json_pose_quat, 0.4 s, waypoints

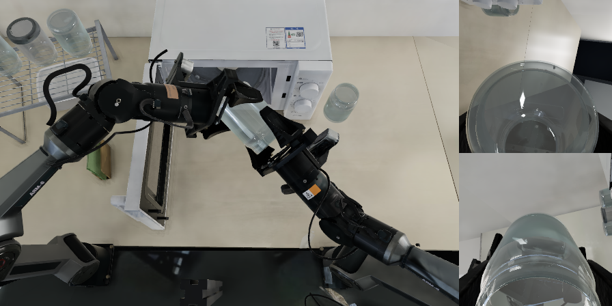R 210 -87 363, 70 67 26, -4 40 -92, 75. L 237 -62 372, 20 -84 -50, 17 -48 86, 75. Camera -47 -48 866, 38 2 -93, 1 -100 -2
{"right": {"position": [0.210, -0.087, 0.363], "rotation": [0.769, -0.515, 0.325, -0.194], "gripper": 0.075}, "left": {"position": [0.237, -0.062, 0.372], "rotation": [0.497, 0.858, 0.123, 0.046], "gripper": 0.075}}

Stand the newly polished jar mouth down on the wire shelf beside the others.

{"right": {"gripper": 0.034}, "left": {"position": [0.237, -0.062, 0.373], "gripper": 0.034}}
